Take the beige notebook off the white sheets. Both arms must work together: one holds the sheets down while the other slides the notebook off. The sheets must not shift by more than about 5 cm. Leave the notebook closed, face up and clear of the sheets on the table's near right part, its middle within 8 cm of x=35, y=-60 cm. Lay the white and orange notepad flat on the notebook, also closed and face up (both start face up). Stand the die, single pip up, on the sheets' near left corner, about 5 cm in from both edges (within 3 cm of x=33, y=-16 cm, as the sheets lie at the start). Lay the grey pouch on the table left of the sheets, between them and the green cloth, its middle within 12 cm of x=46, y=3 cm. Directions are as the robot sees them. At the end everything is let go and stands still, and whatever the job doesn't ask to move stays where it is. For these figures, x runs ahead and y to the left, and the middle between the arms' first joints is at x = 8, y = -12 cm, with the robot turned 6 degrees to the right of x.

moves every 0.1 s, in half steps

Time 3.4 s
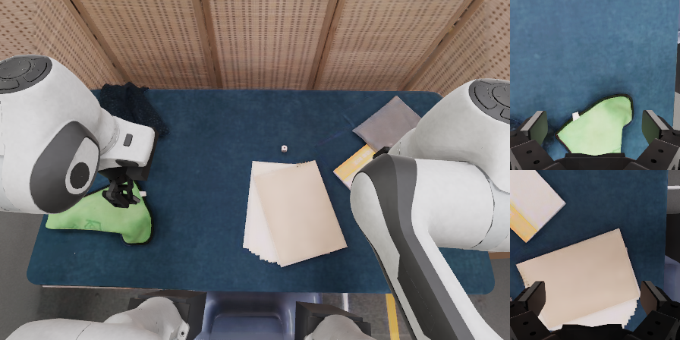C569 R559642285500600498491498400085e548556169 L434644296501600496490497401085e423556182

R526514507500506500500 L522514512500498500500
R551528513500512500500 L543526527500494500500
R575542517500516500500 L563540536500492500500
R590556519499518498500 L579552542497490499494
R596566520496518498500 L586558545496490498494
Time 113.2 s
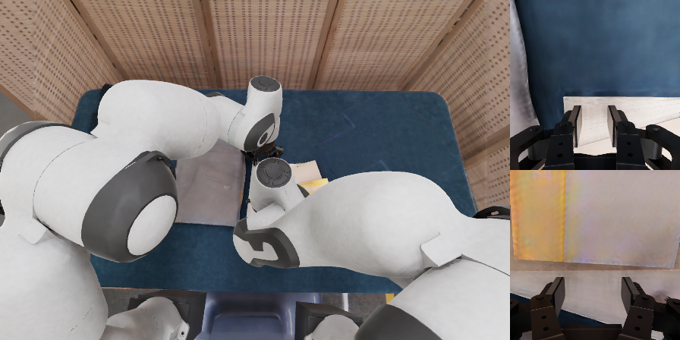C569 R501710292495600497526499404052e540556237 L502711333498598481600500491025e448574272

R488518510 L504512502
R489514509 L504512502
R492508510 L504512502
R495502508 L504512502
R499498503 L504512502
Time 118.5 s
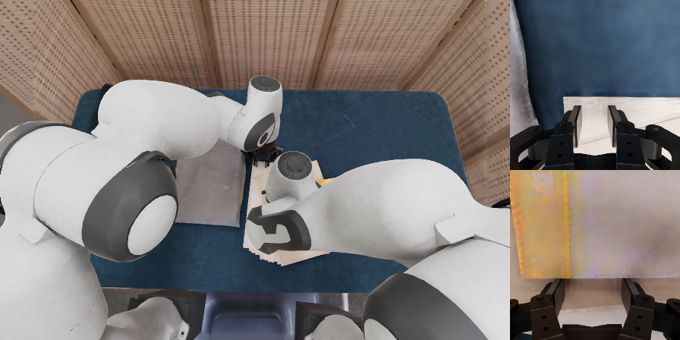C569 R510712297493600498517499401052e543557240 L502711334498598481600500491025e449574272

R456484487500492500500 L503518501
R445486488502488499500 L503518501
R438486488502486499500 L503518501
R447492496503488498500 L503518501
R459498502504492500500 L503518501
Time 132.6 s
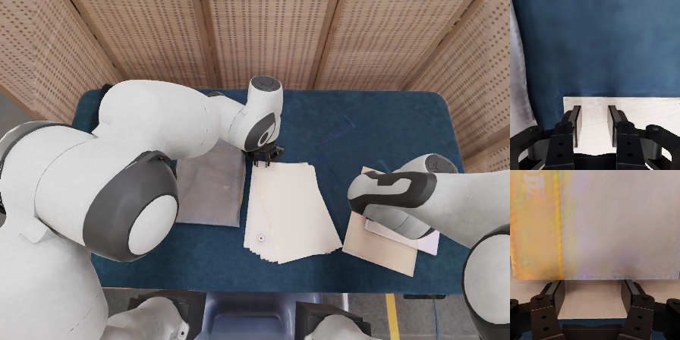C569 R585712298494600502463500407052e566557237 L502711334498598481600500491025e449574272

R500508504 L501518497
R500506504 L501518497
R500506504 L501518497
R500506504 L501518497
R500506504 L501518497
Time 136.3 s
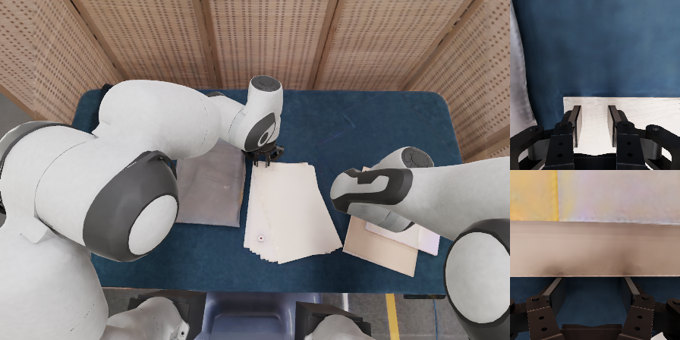C569 R574714302493600501465499406052e563558240 L502711334498598481600500491025e449574272

R534502476 L499518498
R539502473 L501518497
R545502469 L501518497
R500500500500500500500 L500500500
R500500500
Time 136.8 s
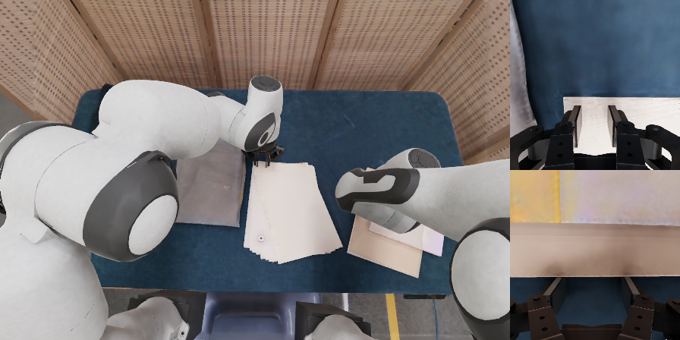C569 R577714302493600502465499406052e564558240 L502711334498598481600500491025e449574272

R494500502
R494500502
R496496500 L500482500
R496492500 L500462500
R499490498 L496446498
R503490498 L493430493
R507490496 L469414477501506502506
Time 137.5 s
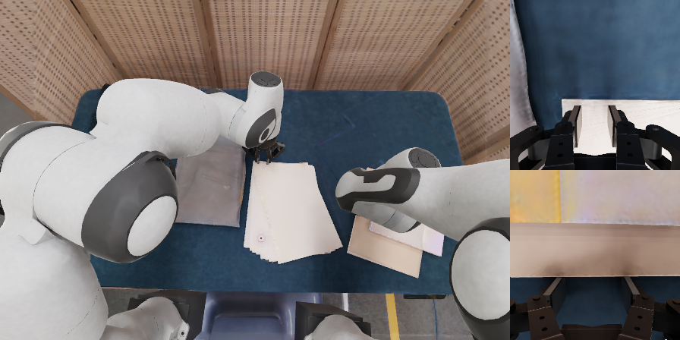C569 R577714302493600501465499406052e564558240 L503708336500598482600499492025e448573271

R510488494 L448402462503510501506
R510488494 L448416459503510501506
R513488494 L431420447503510501510
R515488493 L415422438503512501509
R516488492 L410426434503512501509
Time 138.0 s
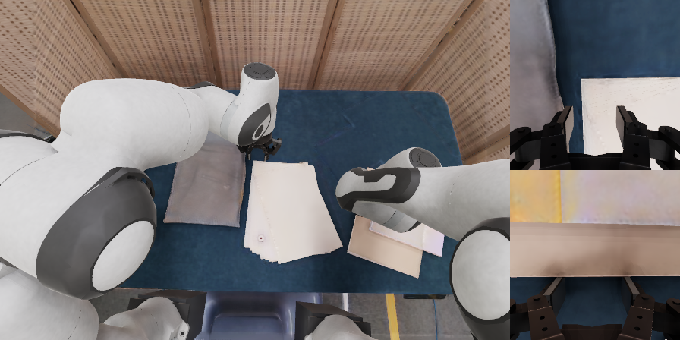C569 R577714302492600501465498406052e564558240 L498698334499599485599499488040e445565263

R520486490 L405422432504512500509
R521486489 L404418431506512498509
R521486489 L407422431508514497509
R522486486 L407422431509514499510
R522486486 L406424430509514499509
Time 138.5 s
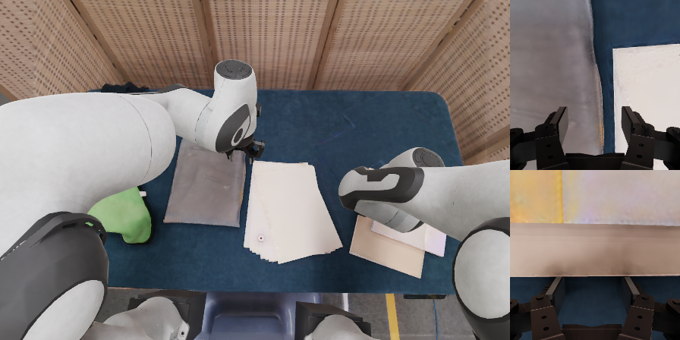C569 R579713302492600501465499406052e565558240 L485686327499599488598499482054e439556249

R519486485 L409430432509512499509
R517486487 L407430431509512499509
R517486487 L406430430509514499509
R516486488 L408434430509514499509
R517484487 L404434428509512499510
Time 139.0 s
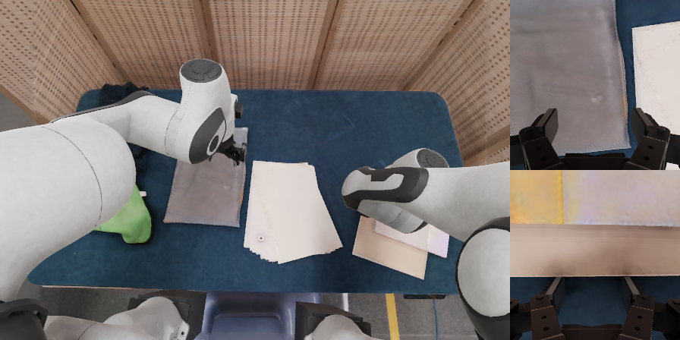C569 R581713301492600501465499406052e566558239 L473676322500600493597499476067e434550233

R517484487 L402434425509512499509
R517484487 L407436424507512500509
R517484487 L406436422507512500509
R516484485 L406436420507512500509
R515484486 L410440422506512501509
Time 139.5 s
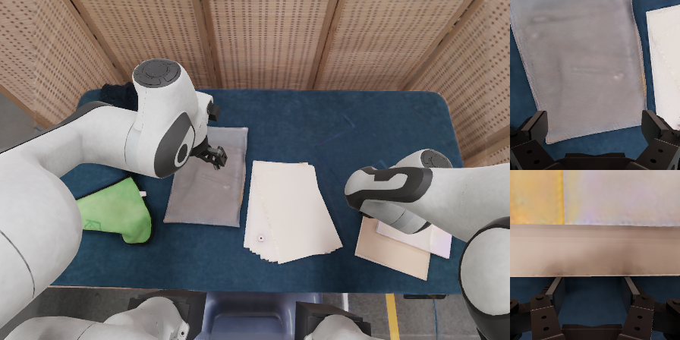C569 R583713300492600501465498406052e566558239 L460665315501600499595499470084e430548215

R515482486 L431460432504510502500
R515482486 L452478443503506501500
R509466487 L468494454
R504452491 L474504459
R505426490 L477506465
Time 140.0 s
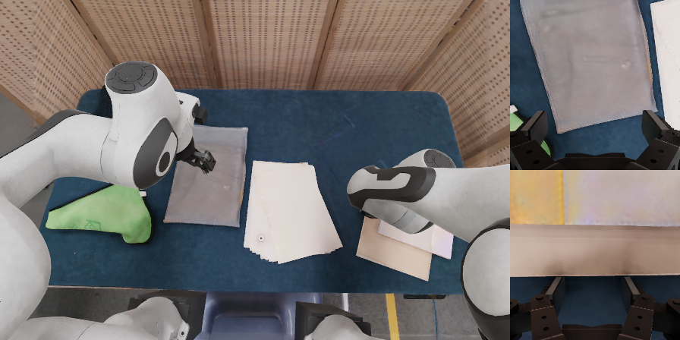C569 R584712300492600500465498406052e566557238 L456660312501600501595499468085e428548206

R510400489 L479504466
R534398479 L479500471
R557406466 L483494477
R556430462 L491490486
R564456455501500494500 L498490494
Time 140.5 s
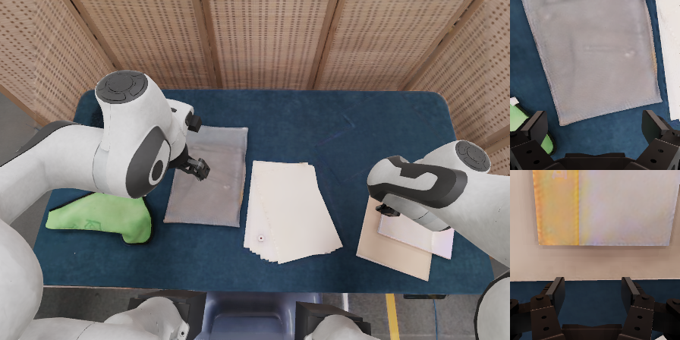C569 R592700298492600501465498406052e563553228 L452661308501600500594499467085e428549202

R566474451 L504496500
R570484450 L504500502
R578486448498498494500 L503504505
R582486450498498494500 L500504504
R581486453498498494500 L500504504
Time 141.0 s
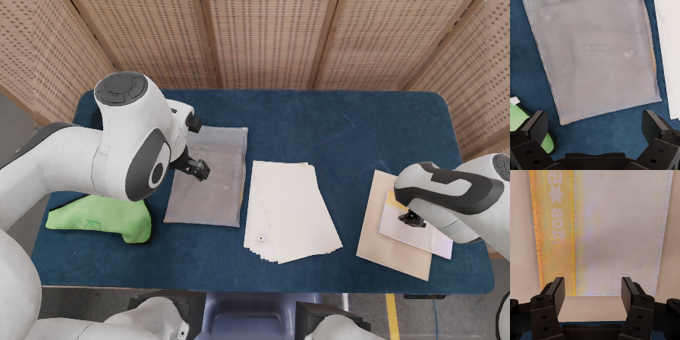C569 R608700291494600502464499407052e566552226 L453660307501600501594500467085e428549200

R583486459498496494500 L500504504
R584488461497496495500 L503504505
R583492464497496495500 L503504505
R585494465 L503504505
R585496465 L503504505
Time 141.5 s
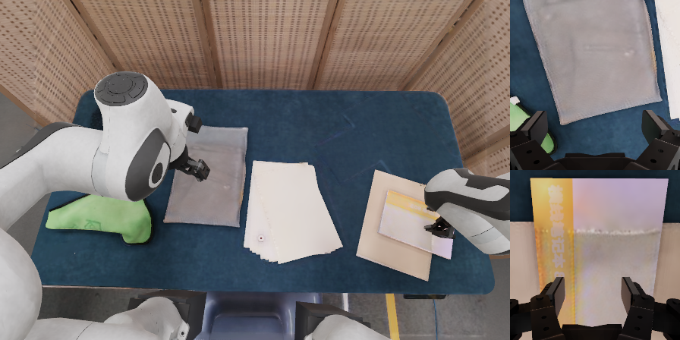C569 R624699283496600501464500407052e570553225 L453660307501600501594500467085e428549200

R585498465497498495500 L503504505
R586496467497498495500 L503502505
R586496467497498495500 L504498507
R579494468 L503496508
R557492478 L502496506
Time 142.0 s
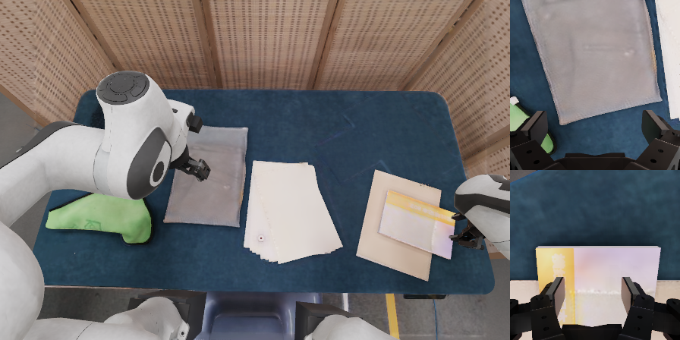C569 R641700277498600501464500407052e576555226 L453661308501600500594499467085e428549201

R548492482 L502498503
R539490487
R535490487
R531488490498496497500
R527488490
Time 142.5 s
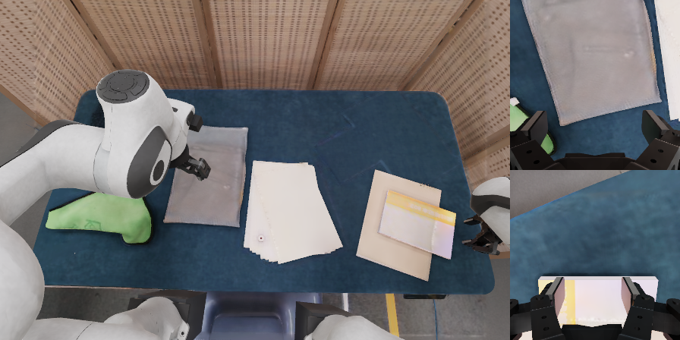C569 R649700274498600500464500407052e580557227 L453661308501600500594499467085e428549202

R521488492
R516488492
R516488492
R516486492
R515486493
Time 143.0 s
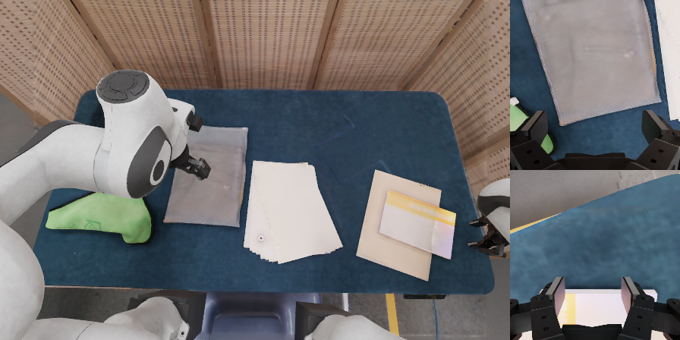C569 R653701272499600500464500407052e581558228 L453661308501600500594499467085e428549202

R510486496
R503486498
R500486500
R497486499
R497486499
R497486499
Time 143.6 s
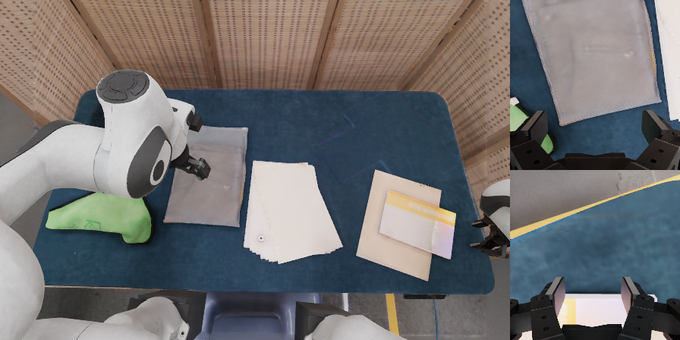C569 R654701272499600500465500406052e582558228 L453661308501600500594499467085e428549202

R497486499
R497486499
R494486499
R494488499
R494490499
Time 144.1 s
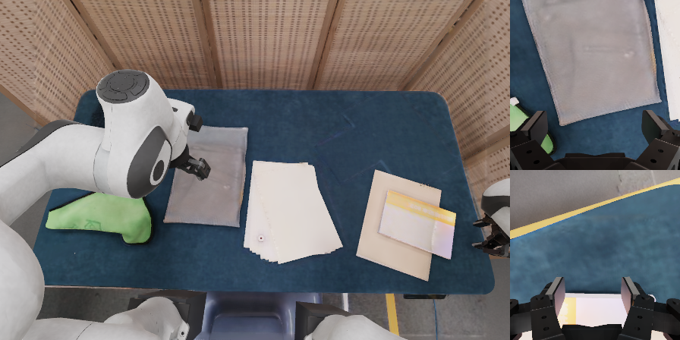C569 R654699272499600499466499406052e582558228 L453661308501600500594499467085e428549202

R494494499
R493498497
R493502497
R492504495
R495504496
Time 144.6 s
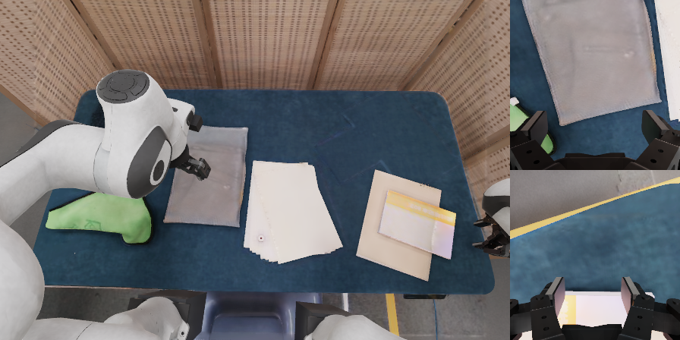C569 R654699272499600499466499406052e581557227 L453661308501600500594499467085e428549202

hold
hold
hold
hold
hold
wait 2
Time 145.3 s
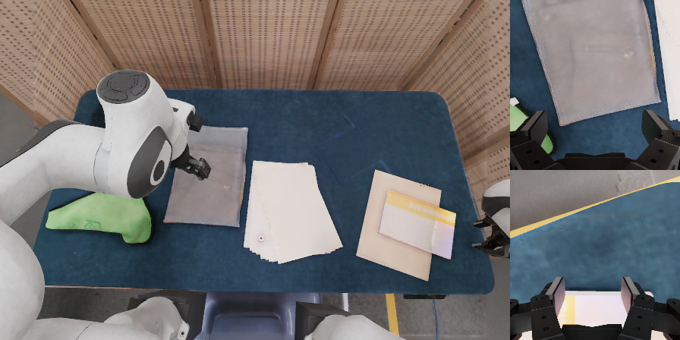C569 R654699272499600499465499406052e581557227 L453661308501600500594499467085e428549202

hold
R497524507
R495546515501500497500
R494560516
R496570517
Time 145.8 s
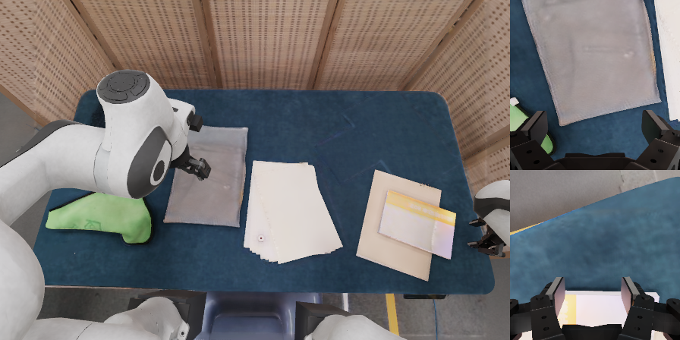C569 R652702273501600500466501406052e582558228 L453661308501600500594499467085e428549202

R500566512
R505556511
R506546510
R509540511
R504530514
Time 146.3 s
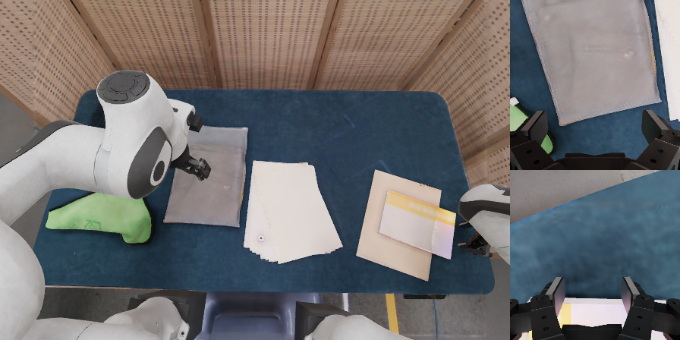C569 R651709273502600499466500406052e585561232 L453661308501600500594499467085e428549202

R501526516
R496520517
R494518516
R491516515
R488516515
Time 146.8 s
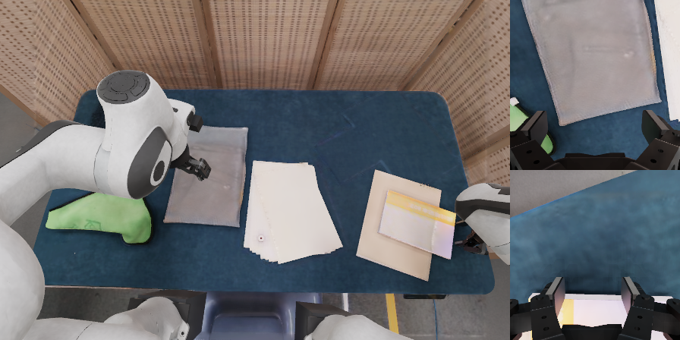C569 R650710275501600500466500406052e585561233 L453661308501600500594499467085e428549202

R479516516
R473516517
R465514520
R460514519
R467510516
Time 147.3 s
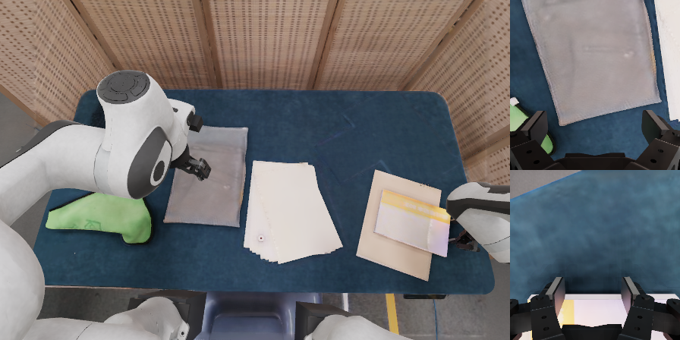C569 R646711277501600500466500406052e584561234 L453661308501600500594499467085e428549202

R468508513
R473506513
R473504510
R478502509
R478500509
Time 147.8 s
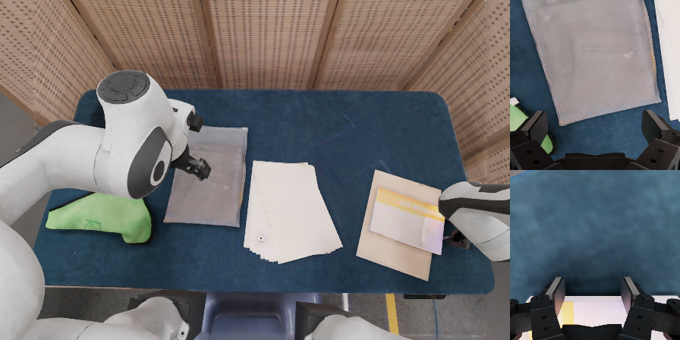C569 R642712278501600500466500406052e583561234 L453661308501600500594499467085e428549202

R476500511
R476500511
R474502512
R479502508
R483502506
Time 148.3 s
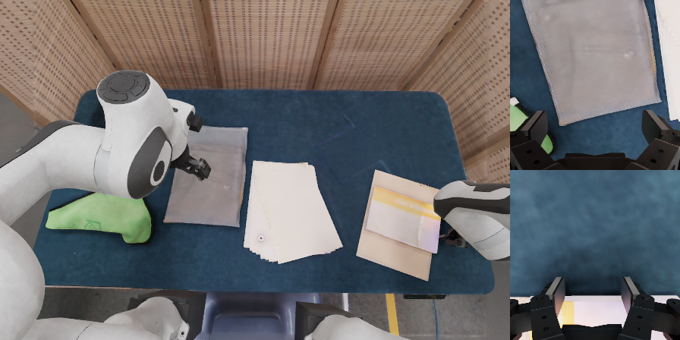C569 R640712279501600500466500406052e582561235 L453661308501600500594499467085e428549202

R489500505
R490502504
R490502504
R490502504
R492500503
R494500502
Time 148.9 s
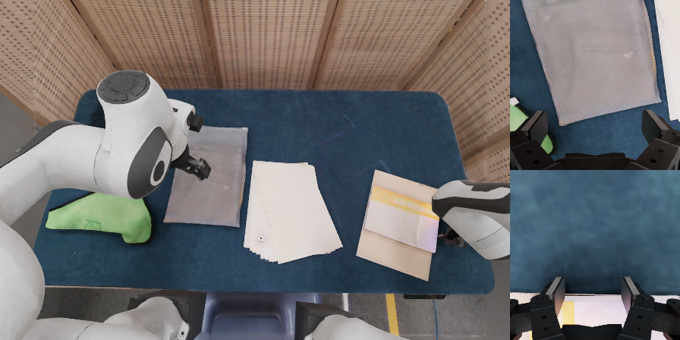C569 R638712280501600500466500406052e582561235 L453661308501600500594499467085e428549202

hold
hold
hold
hold
hold
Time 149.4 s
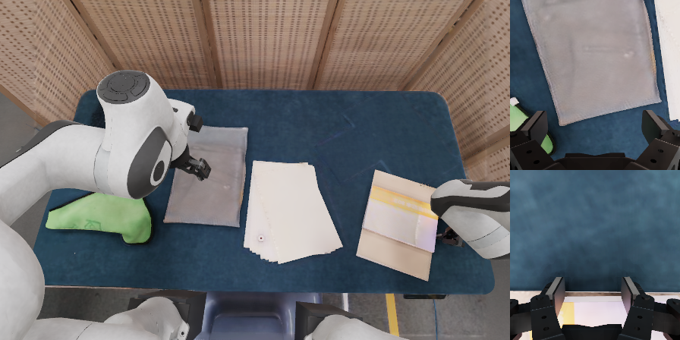C569 R638712280501600500465500406052e581561235 L453661308501600500594499467085e428549202

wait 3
R514492496
R525486491
R531472490
R534458490
R532438494
R531424497
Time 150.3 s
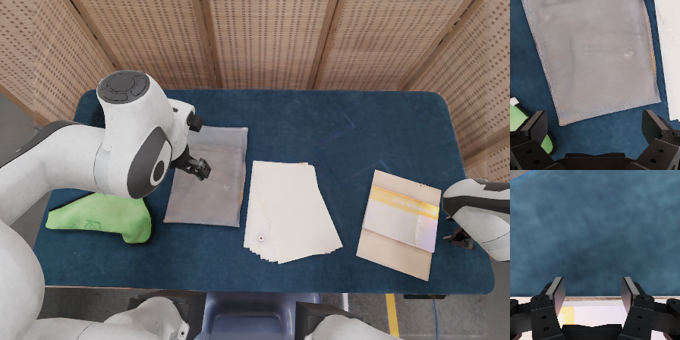C569 R641706278501600500463500407052e579558231 L453661308501600500594499467085e428549202

R530404495500496500509
R531392492499494498509
R531380490499494498521
R532372487496494498512
R532370487496496498524
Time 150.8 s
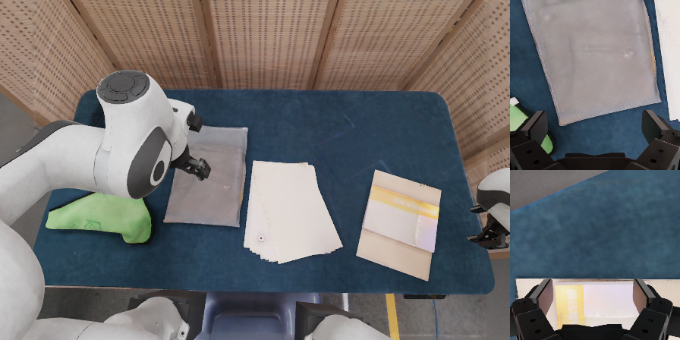C569 R644686277499600502464501407072e571552220 L453661308501600500594499467085e428549202

R534370486496496498513
R530410488495498496513
R526450488495498496505
R521486489492498495500
R521506489491498496500
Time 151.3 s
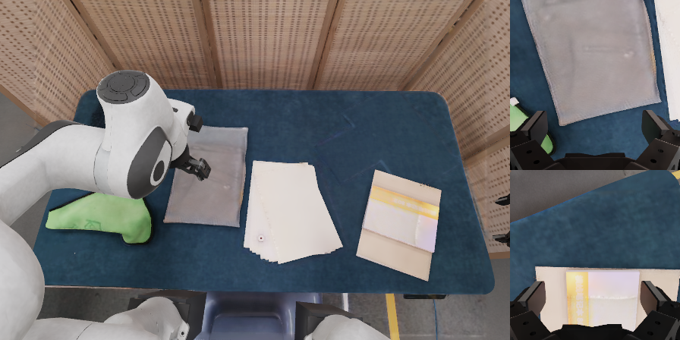C569 R646671277499600504465503406085e564549212 L453661308501600500594499467085e428549202

R520510490491498496500
R521510492492500498500
R520508494493500497500
R516506499
R512504504
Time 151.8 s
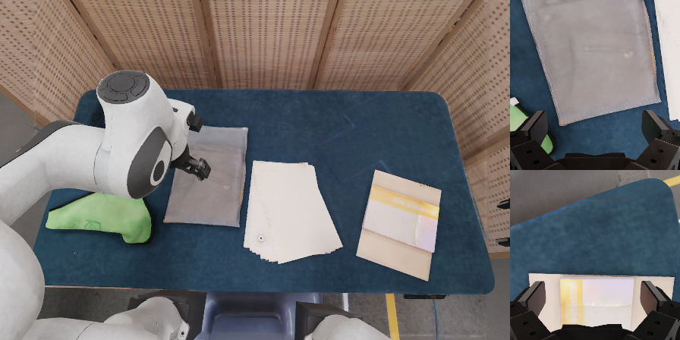C569 R648672275501600500466500406085e565550213 L453661308501600500594499467085e428549202

R507502507
R503500505
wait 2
R498496497
R496496498
R496496498
R497496499
R497496499
R497496499
R497496499
R497496499
R497496499
R497496499
R497498499
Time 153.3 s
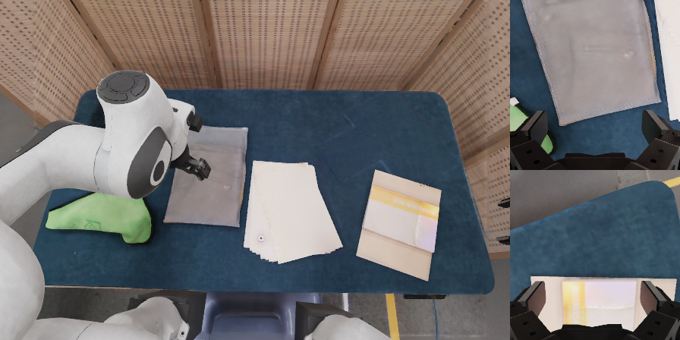C569 R649672276501600500466500406085e566550214 L453661308501600500594499467085e428549202

hold
hold
hold
hold
hold
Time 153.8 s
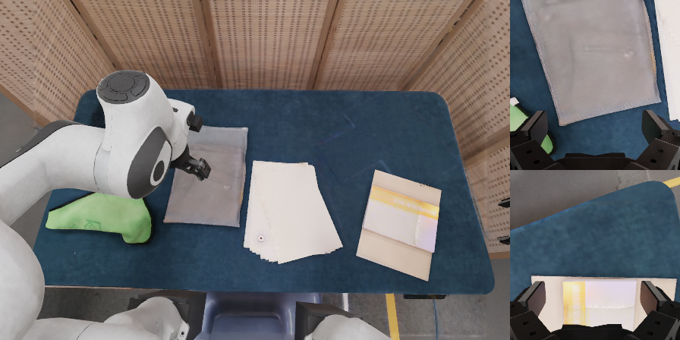C569 R649672276501600500466500406085e566550214 L453661308501600500594499467085e428549202

hold
hold
hold
hold
hold
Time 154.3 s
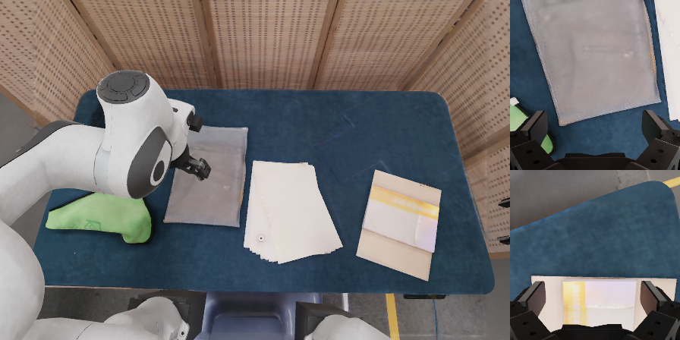C569 R649672276501600500466500406085e566550214 L453661308501600500594499467085e428549202

done
